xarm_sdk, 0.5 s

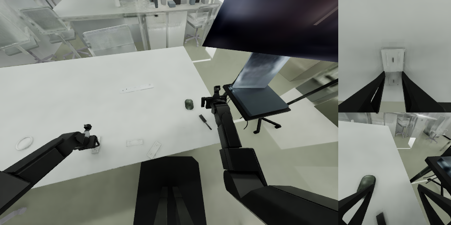R 613 -262 146, 85 -8 -51, 0 -99 15, 99. L 329 487 18, 0 1 -100, 18 -98 -1, 37. Base. Camera 218 22 650, 49 -1 -87, 0 -100 1
right.set_servo_cartesian([613.0, -261.9, 146.4, 163.3, -57.6, 14.4])
right.set_gripper_position(842)
left.set_servo_cartesian([328.8, 487.0, 18.2, -179.3, 0.1, 10.5])
left.set_gripper_position(318)
base.move(0.0, 0.0, 0.0)

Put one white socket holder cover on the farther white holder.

right.set_servo_cartesian([613.3, -261.9, 146.6, 163.3, -57.6, 14.4])
left.set_servo_cartesian([328.8, 485.2, 17.4, -179.4, 0.2, 10.3])
left.set_gripper_position(581)
